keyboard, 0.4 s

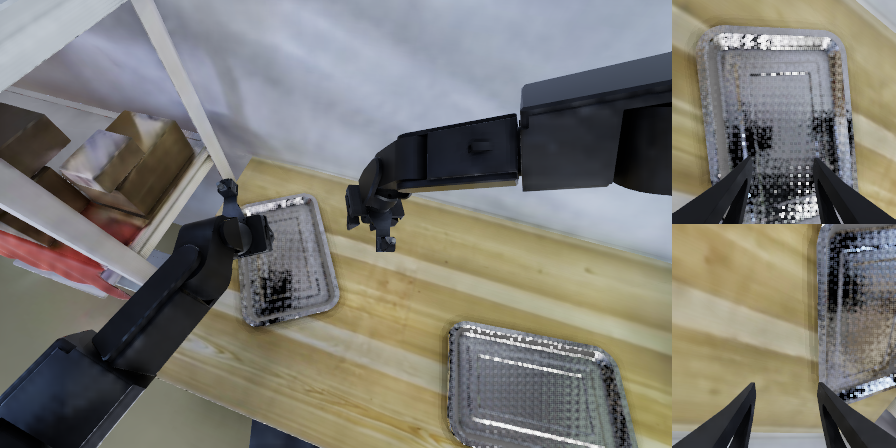R 46 540 306, -26 97 -3, -96 -26 -10, 48. L -161 540 277, 18 88 45, 96 -25 10, 47. Base. Camera 647, -1 87 50, 100 1 0

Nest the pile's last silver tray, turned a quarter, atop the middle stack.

B 5 4 2.3
